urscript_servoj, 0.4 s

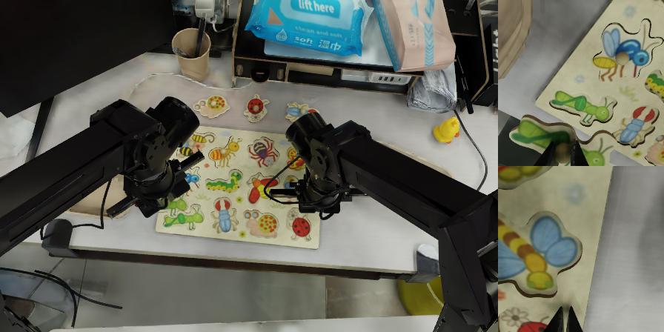R joints 31 106 69 -51 1 30, 283 -130 19, -1 0 -100, 4 -100 0, 0. L joints -32 98 73 -63 0 -70, 264 133 87, -1 -3 -100, 61 -80 1, 11. Camera -3 -2 850, 40 -1 -91, 3 -100 2
servoj([0.5478, 1.8514, 1.2079, -0.8971, 0.0186, 0.5168]) # right
rq_move(255) # right
servoj([-0.5632, 1.7052, 1.2744, -1.1004, 0.0051, -1.2286]) # left
rq_move(222) # left

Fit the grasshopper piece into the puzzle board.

servoj([0.5499, 1.8553, 1.1917, -0.8889, 0.0213, 0.5191]) # right
servoj([-0.6192, 1.7779, 1.2289, -0.9858, 0.0008, -1.3954]) # left
rq_move(255) # left
